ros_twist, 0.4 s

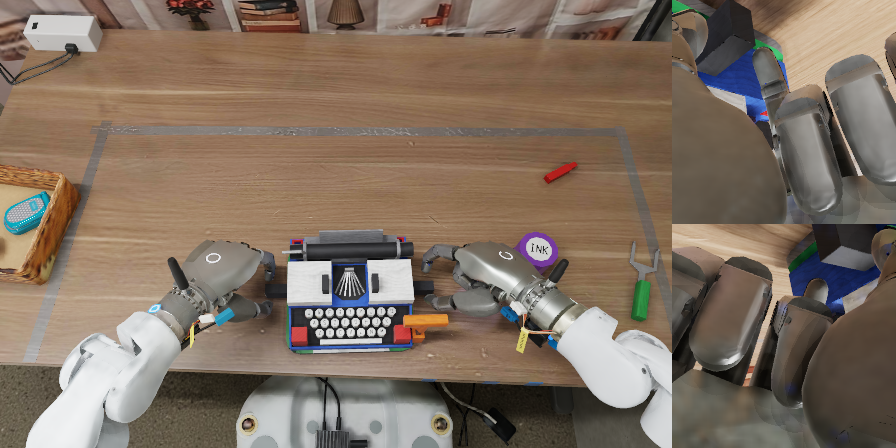R 429 -128 57, 1 49 -87, -100 -2 -2, 37, tips -65 -140 231, -61 -186 232, -30 -138 134, -6 -138 134, 8 -149 123. L 418 130 52, 4 -19 -98, 100 3 3, 31, tips -66 144 221, -65 186 222, -35 150 122, -17 156 123, 5 158 114. Camera 182 13 778, 44 1 -90, 1 -100 -1

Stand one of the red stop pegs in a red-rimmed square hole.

right_twist: {linear: {x: 0.039, y: -0.069, z: 0.074}, angular: {x: -0.39, y: -0.11, z: 0.10}}
right_gripper: {position: 0.040}
right_thumb: {thumb_x: 0.000, thumb_y: 0.000, thumb_z: 0.000}
right_index: {index_x: 0.000, index_y: 0.000, index_z: 0.000}
right_middle: {middle_x: 0.000, middle_y: 0.000, middle_z: 0.000}
right_ring: {ring_x: 0.000, ring_y: 0.000, ring_z: 0.000}
right_little: {little_x: 0.000, little_y: 0.000, little_z: 0.000}
left_twist: {linear: {x: -0.045, y: 0.034, z: 0.157}, angular: {x: -0.26, y: -0.17, z: 0.14}}
left_gripper: {position: 0.080}
left_thumb: {thumb_x: -0.029, thumb_y: -0.058, thumb_z: 0.002}
left_index: {index_x: -0.032, index_y: 0.072, index_z: 0.001}
left_middle: {middle_x: 0.000, middle_y: 0.000, middle_z: 0.000}
left_ring: {ring_x: 0.000, ring_y: 0.000, ring_z: 0.000}
left_little: {little_x: 0.000, little_y: 0.000, little_z: 0.000}
